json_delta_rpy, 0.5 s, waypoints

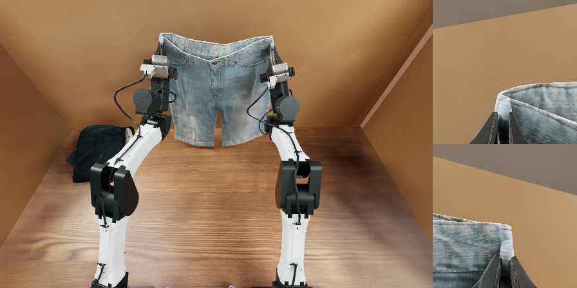R 589 -227 524, 58 20 79, -7 -96 29, 9. L 599 112 536, 69 -9 72, 5 -98 -17, 9. Camera -41 -67 838, 64 2 -77, 1 -100 -3

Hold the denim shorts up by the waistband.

{"right": {"position": {"x": 2.8, "y": -1.2, "z": -3.4}, "rotation": {"roll": 0.8, "pitch": 0.5, "yaw": -0.2}, "grip": 0.00}, "left": {"position": {"x": 0.7, "y": -0.8, "z": -1.7}, "rotation": {"roll": 1.0, "pitch": 0.1, "yaw": -0.1}, "grip": 0.00}}
